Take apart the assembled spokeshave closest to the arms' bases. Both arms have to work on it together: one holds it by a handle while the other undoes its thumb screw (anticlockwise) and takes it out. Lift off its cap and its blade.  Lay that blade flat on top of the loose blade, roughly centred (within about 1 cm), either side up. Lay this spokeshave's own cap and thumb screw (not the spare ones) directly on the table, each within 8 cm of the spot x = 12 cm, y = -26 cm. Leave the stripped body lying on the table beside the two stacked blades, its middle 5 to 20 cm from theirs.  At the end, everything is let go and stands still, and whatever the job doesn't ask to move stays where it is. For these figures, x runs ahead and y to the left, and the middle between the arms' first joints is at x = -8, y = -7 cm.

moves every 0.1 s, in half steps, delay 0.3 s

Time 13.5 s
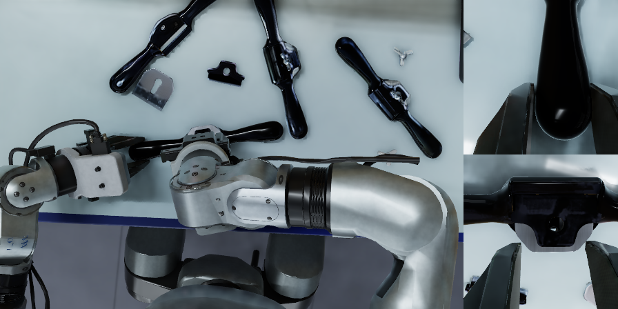C603 R491667217501599512401503487031e536606211 L469674214573568513516503401026e429631161

R492494499
R492494499
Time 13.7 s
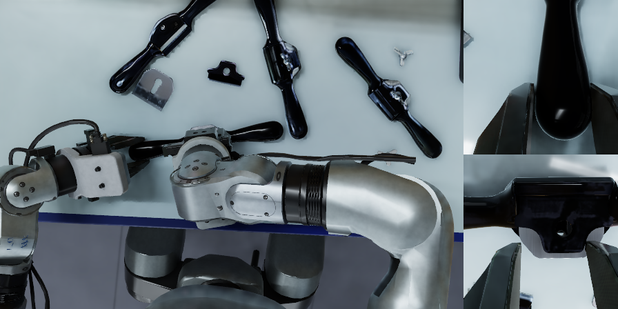C603 R491668217501599512401503487031e536607211 L469674214573568513516503401026e429631161

R492494499
R494496499
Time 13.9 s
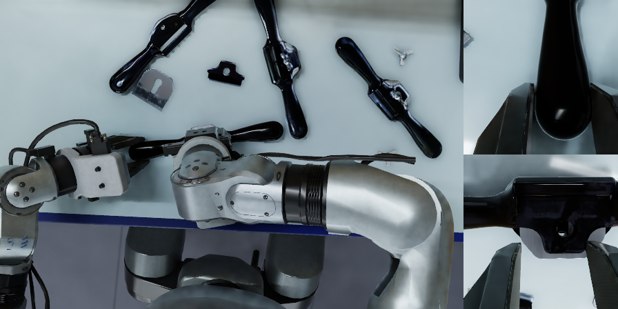C603 R491668217501599512401503487031e536607211 L469674214573568513516503401026e429631161

R494496499
R496496498
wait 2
